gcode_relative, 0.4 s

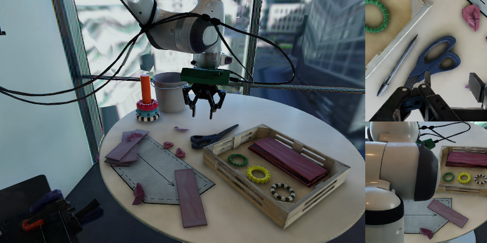R 681 67 117, -3 2 -100, -62 79 3, 54. Camera 202 -431 463, 54 69 -47, 78 -62 -1

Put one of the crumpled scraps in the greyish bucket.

G91 G1 X-40.2 Y2.3 Z6.7 A0.0 B-0.2 C16.3 S53.2
